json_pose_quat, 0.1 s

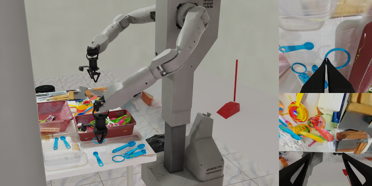R 518 -318 191, 0 0 -100, 0 -100 0, 89. L 664 358 50, 6 -2 -100, -14 -99 1, 4. Base. Head 9 54. Camera 1037 1841 884, -35 -87 -34, -93 38 0
{"right": {"position": [0.518, -0.318, 0.191], "rotation": [0.002, 1.000, -0.002, 0.000], "gripper": 0.089}, "left": {"position": [0.664, 0.358, 0.050], "rotation": [0.006, 0.997, -0.070, 0.030], "gripper": 0.004}, "base": [0.000, 0.000, 0.000], "head": [0.150, 0.946]}

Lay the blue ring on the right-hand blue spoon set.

{"right": {"position": [0.518, -0.318, 0.190], "rotation": [0.003, 1.000, -0.002, 0.000], "gripper": 0.090}, "left": {"position": [0.658, 0.352, 0.053], "rotation": [0.001, 0.996, -0.079, 0.028], "gripper": 0.000}}
